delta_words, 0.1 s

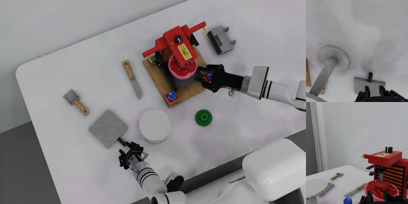R 154 1274 395, -92 25 31, 32 0 95, 30. L -86 1359 167, -38 75 54, -64 20 -74, 26. Camera 1420, 0 97 23, 100 0 0

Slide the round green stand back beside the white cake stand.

R right 21 down 29 near 36 tipnear 2 ccw 4 tipright 12 open 10 L left 7 down 8 away 23 tipnear 9 cw 3 tipleft 8 open 1
